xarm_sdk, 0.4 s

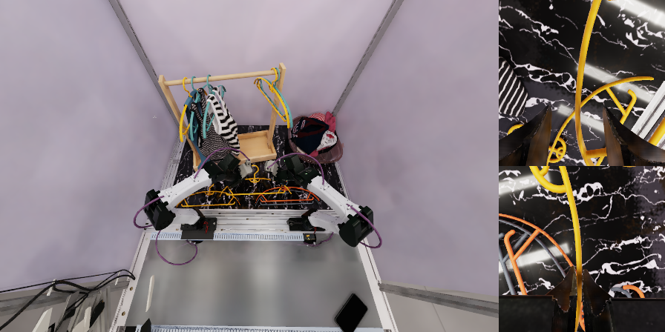R 213 -109 160, 26 67 -70, 96 -25 11, 5. L 202 102 152, 29 -41 -87, -91 -40 -11, 43. Camera -180 12 952, 52 1 -86, 1 -100 -1
right.set_servo_cartesian([213.1, -108.8, 160.2, 170.6, -45.1, 82.0])
right.set_gripper_position(47)
left.set_servo_cartesian([201.6, 102.2, 151.9, -172.6, -29.0, -70.1])
left.set_gripper_position(432)

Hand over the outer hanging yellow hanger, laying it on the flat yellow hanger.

right.set_servo_cartesian([212.9, -108.9, 160.0, 170.6, -45.1, 82.0])
right.set_gripper_position(0)
left.set_servo_cartesian([202.0, 101.3, 152.2, -172.7, -29.2, -69.9])
left.set_gripper_position(390)
